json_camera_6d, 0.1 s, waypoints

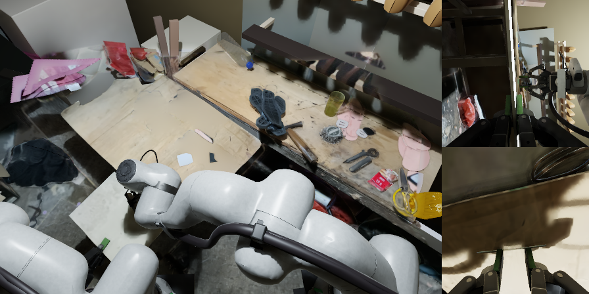R -204 177 1086, 18 33 93, -61 -70 37, 28. L -430 359 1033, 50 -78 37, -5 -45 -89, 4. Camera 1046, -2 -48 -88
{"right": {"position": [-0.204, 0.177, 1.086], "rotation": [-0.774, 0.630, -0.070, -0.607, -0.705, 0.368], "gripper": 0.028}, "left": {"position": [-0.430, 0.359, 1.033], "rotation": [-0.865, -0.424, 0.269, -0.055, -0.452, -0.890], "gripper": 0.004}}

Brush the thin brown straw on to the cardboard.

{"right": {"position": [-0.234, 0.210, 1.091], "rotation": [-0.779, 0.621, -0.083, -0.598, -0.698, 0.395], "gripper": 0.028}, "left": {"position": [-0.418, 0.350, 1.033], "rotation": [-0.849, -0.450, 0.277, -0.051, -0.452, -0.891], "gripper": 0.000}}
